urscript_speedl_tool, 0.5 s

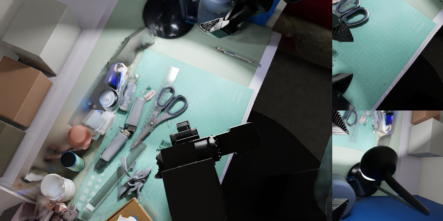R 88 678 383, -54 82 20, 29 -4 96, 105. L 54 825 110, 8 97 21, 27 18 -94, 57. Camera 878, 0 97 23, 100 0 0

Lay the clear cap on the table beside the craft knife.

speedl(in_tool([0.000, 0.000, 0.000, 0.00, 0.00, 0.00]), a=5) # right
rq_move(0) # right
speedl(in_tool([-0.086, 0.083, -0.027, -0.12, -0.12, -0.31]), a=5) # left
rq_move(113) # left
